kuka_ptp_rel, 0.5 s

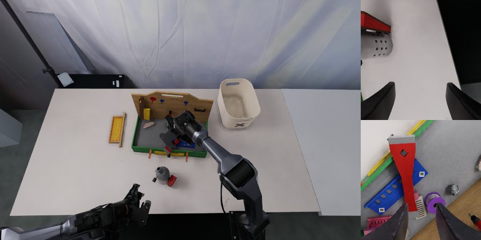R joints 38 120 -103 0 65 -96, 379 -8 149, 23 12 -97, 71 66 25, 32. L joints -71 51 -22 12 47 32, 85 150 117, 26 -27 -93, -89 30 -34, 61. Camera -7 -1 988, 48 -3 -88, -2 -100 2

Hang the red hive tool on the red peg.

R: PTP_REL {A1 -1.31, A2 0.56, A3 1.79, A4 1.80, A5 -0.60, A6 -5.55}
R: GRIP(33.1)
L: GRIP(62.3)
